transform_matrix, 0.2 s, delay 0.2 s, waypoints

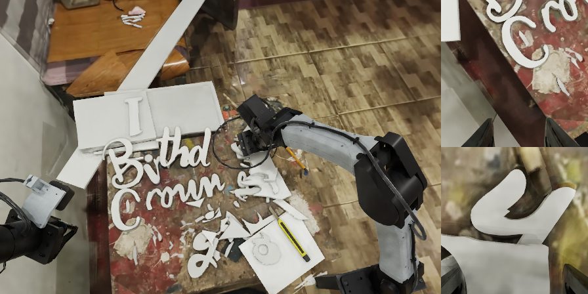R 445 -113 22, 33 0 -94, 6 -100 3, 72. L 268 370 215, 30 -22 -93, -57 -82 1, 39. Camera 96 83 803, 42 -10 -90, -23 -97 0
right matrix: 0.942 0.058 0.331 0.445 0.063 -0.998 -0.005 -0.113 0.330 0.025 -0.944 0.022; gripper: 0.072
left matrix: 0.763 -0.571 0.302 0.268 -0.528 -0.821 -0.218 0.370 0.373 0.007 -0.928 0.215; gripper: 0.039

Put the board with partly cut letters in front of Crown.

right matrix: 0.938 0.062 0.341 0.446 0.061 -0.998 0.013 -0.109 0.341 0.008 -0.940 0.026
left matrix: 0.768 -0.563 0.306 0.268 -0.521 -0.827 -0.213 0.370 0.373 0.004 -0.928 0.215; gripper: 0.040
